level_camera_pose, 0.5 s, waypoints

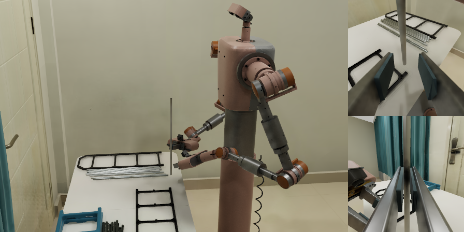R -7 822 1793, -47 -25 -85, -87 -1 49, 7. L 21 898 1754, -65 50 58, 67 1 74, 31. Camera 1061, 0 34 94, 100 0 0
R498705698453475415413499549007 L505724689435550558567501574031

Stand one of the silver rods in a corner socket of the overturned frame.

R498705698453475415413499549000 L499730693436550558567499574030
